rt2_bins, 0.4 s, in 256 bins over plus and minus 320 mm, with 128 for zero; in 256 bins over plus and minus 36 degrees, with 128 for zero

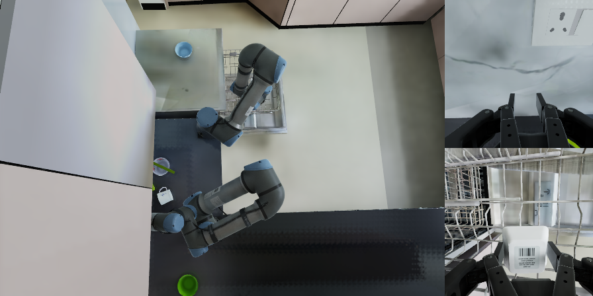R -300 -553 579, 22 -1 -98, -98 -3 -22, 63. L 374 222 1161, 85 -2 -52, -2 -100 2, 32. Camera -76 141 2418, 0 -20 -98, -100 2 0

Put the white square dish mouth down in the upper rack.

0 128 128 128 128 128 128 188 130 157 111 136 157 164 161
